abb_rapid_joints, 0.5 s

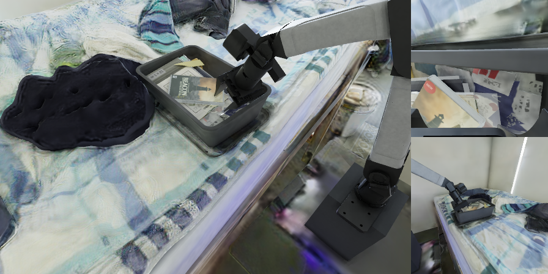R joints 7 105 73 -32 8 103, 439 71 106, 44 -9 -89, -89 11 -45, 52. Camera 63 497 612, 47 -45 -76, -69 -73 0
MoveAbsJ [6.7,105.2,73.1,-32.2,8.1,102.6], vmax, fine, tool0;
g_MoveTo 52.3;

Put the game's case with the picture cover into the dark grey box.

MoveAbsJ [6.9,98.3,78.1,-38.6,9.0,102.5], vmax, fine, tool0;
g_MoveTo 47.6;
